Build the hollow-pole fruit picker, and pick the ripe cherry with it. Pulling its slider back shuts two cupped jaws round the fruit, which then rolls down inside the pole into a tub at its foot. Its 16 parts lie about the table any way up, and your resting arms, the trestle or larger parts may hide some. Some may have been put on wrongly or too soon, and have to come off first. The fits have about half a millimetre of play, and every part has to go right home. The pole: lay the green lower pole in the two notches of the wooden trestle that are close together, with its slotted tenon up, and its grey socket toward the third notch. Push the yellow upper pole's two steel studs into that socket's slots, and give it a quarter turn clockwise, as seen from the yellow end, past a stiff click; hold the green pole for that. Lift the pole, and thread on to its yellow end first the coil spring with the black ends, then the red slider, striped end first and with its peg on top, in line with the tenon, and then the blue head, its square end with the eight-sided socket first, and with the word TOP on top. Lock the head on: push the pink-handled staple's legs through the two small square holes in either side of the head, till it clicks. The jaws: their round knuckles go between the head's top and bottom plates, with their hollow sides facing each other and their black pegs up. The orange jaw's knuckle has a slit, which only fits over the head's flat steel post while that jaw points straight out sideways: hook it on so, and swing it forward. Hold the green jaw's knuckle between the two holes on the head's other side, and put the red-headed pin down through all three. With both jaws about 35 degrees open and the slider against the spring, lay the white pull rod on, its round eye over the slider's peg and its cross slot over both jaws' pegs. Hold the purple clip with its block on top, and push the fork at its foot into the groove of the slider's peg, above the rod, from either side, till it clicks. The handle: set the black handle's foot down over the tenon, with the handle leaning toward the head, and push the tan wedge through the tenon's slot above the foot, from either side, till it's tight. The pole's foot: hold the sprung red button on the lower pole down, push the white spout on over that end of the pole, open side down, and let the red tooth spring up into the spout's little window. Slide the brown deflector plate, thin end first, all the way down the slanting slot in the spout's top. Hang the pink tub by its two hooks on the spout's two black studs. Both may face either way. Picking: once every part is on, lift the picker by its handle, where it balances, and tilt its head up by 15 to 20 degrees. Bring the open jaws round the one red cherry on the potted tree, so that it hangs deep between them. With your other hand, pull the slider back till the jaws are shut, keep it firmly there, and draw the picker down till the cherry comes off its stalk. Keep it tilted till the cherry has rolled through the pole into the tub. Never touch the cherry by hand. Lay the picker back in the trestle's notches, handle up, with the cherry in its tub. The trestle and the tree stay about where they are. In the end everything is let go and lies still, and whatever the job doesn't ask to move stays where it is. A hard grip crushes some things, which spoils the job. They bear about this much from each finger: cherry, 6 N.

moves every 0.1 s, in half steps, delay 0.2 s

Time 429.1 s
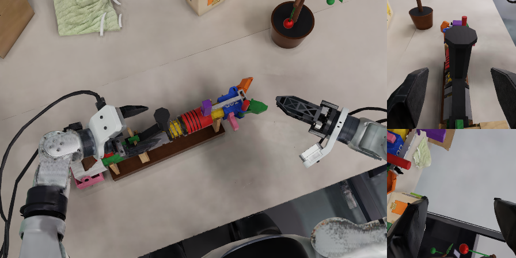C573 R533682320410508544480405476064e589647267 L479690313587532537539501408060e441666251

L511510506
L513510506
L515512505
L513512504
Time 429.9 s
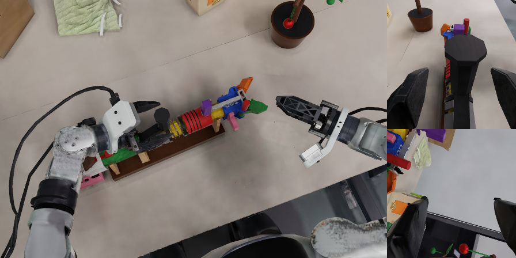C573 R533682320410508544480405476064e589647267 L483692315587532537539501408060e442667254

L501506498
L499506497
L498506499
L498504499
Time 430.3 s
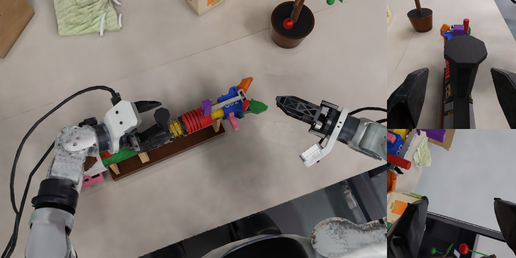C573 R533682320410508544480405476064e589647267 L484692315587532537539501408060e442667254

hold
hold
hold
L500500500502500501460
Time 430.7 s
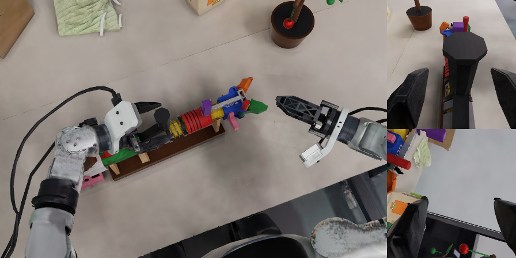C573 R533682320410508544480405476064e589647267 L483692315587533537538501408060e442667254

L500500500502500501460
L500500500503500499460
L500500500501500498473
L500500500501500498480
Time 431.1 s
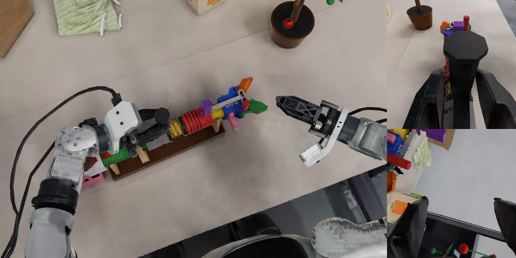C573 R533682320410508544480405476064e589647267 L483692315587533537539501408022e442667254

L500500500500500500480
L500500500500500500480
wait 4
R501500498 L500478500
R501498496 L500454500
R501498496500502500500 L499434497501498498490
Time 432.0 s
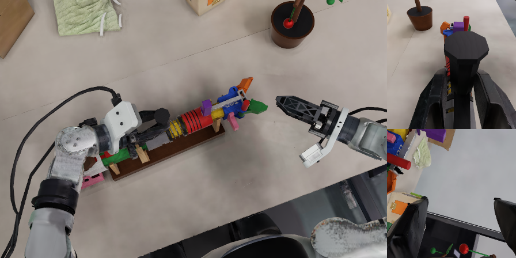C573 R533682320410508544480405476064e589646266 L483692315587534537539501408022e442666253

R503498497 L501422496504496495490
R503500497 L505422491505490491490
R503500497 L508426488506484487490
R503500497 L513436485509482486490
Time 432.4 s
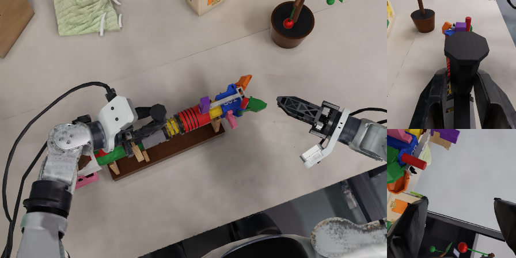C573 R534681320411508545479405476064e589646266 L482683314585535540542500409022e440661250

R503498497 L518444485509482486490
R503498497500502500500 L520450483511482487490
R502500494 L520454483511482487490
R502500494 L523458482513482485490
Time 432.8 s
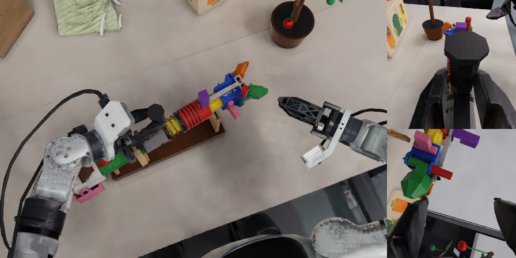C573 R534681319411508545479405476064e589646265 L482676311581529551554499416022e438658243

R503500497499502502500 L525460483514482483490
R503498497 L529462482516484482490
R503500497 L533462481519486481490
R503498497500504500500 L533464483521488481490
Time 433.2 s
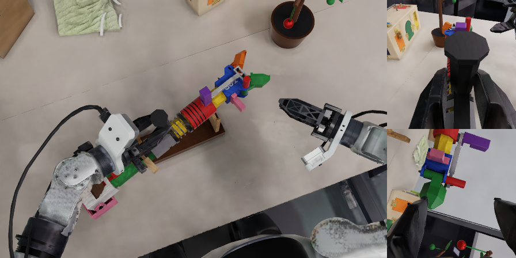C573 R534681318411508546479405476064e589645264 L485673308575522562564498423022e437657237

R503500497 L530466485520490483490
L525470489519492487490
L515476492515496492490
R503500499 L513480494513496494490
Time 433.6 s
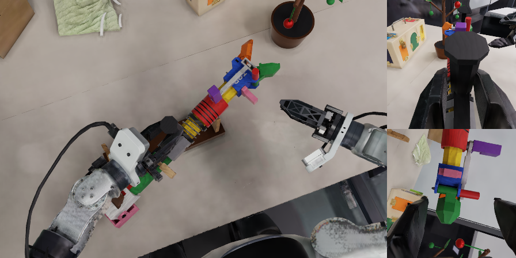C573 R534680318412507547479405475064e589645264 L490670305572511569570497428022e437657234

L513480492513496494490
L516480490513496492490
L518480491513496492490
R503500499 L516480490513496492490
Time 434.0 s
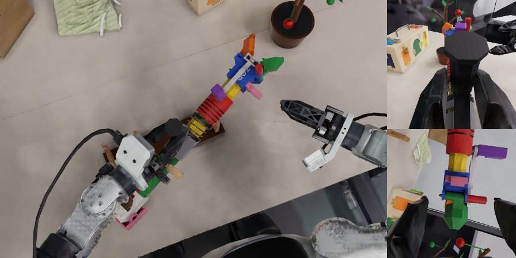C573 R535680318412507547479405476064e589644263 L491670304569506572572497431022e437658233

L513482494510498495490
L508484494509500497490
L505486497507502498490
L505486497507502498490
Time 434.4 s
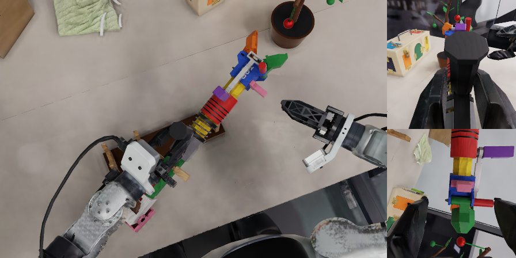C573 R535680318412508547479405476064e589644263 L493669303567503574574497433022e437658233

L505486497507502498490
L505486497507502498490
L505488497505502497490
L503492499
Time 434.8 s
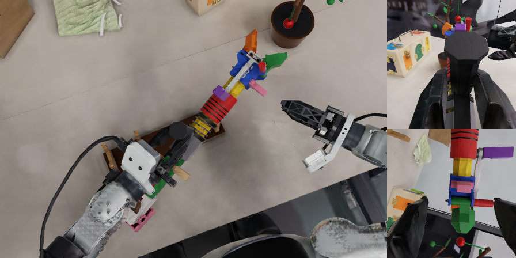C573 R535680318412507547479405476064e589644263 L493668303567502574574498433022e437659233

L503494499
L500496500
hold
hold
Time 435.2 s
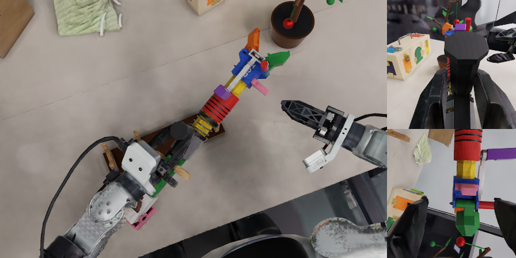C573 R535680318412507547479405476064e589644263 L493668303568500573573499432022e437659234

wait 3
L513494517
L528488536503500499490
L522492530
L515498532
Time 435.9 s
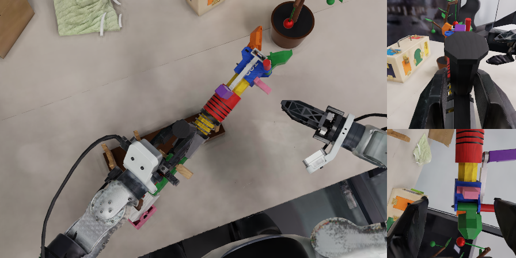C573 R535680318412507547479405476064e589644263 L497666305569498572572500431022e437659236

L512500533497494501490
L521496534
L510498522
L509500518
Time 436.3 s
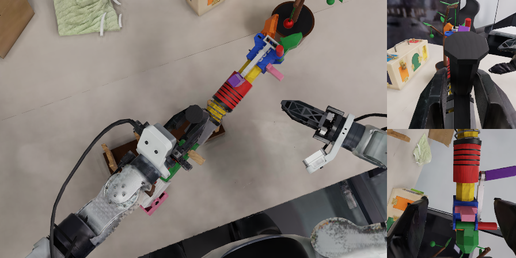C573 R535680318412507547479405476064e589644263 L500665310569498573573499431022e438661243

L509500518
L512498516
L510498516
L507500517
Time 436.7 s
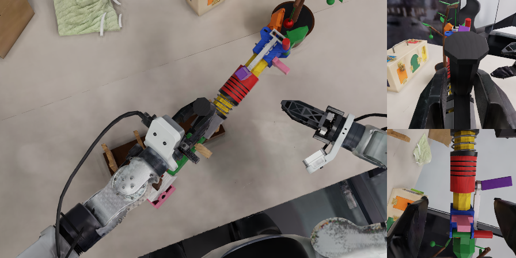C573 R535680318412507547479405476064e589644263 L503665312569499572572499431022e439662248

L510500516
L510500516
L505500510
L500500506
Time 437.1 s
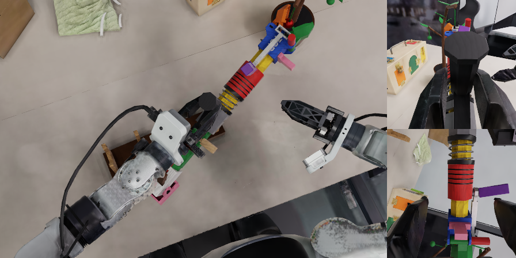C573 R535680318412507547479405476064e589644263 L505665315569499573572499431022e440662250

hold
hold
hold
hold
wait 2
